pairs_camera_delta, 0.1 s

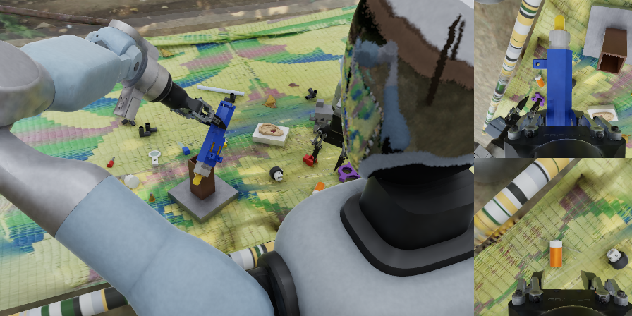R 231 19 1176, -15 74 65, -90 -38 22, 54. L -43 -73 1004, 62 37 69, -68 -20 71, 36. Camera 883, 0 -75 -66

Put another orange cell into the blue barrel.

R: position x=+3 y=+10 z=+6 rotation rx=-0.3 ry=+0.8 rz=-0.2 grip=+1 | L: position x=+0 y=+0 z=+0 grip=-36
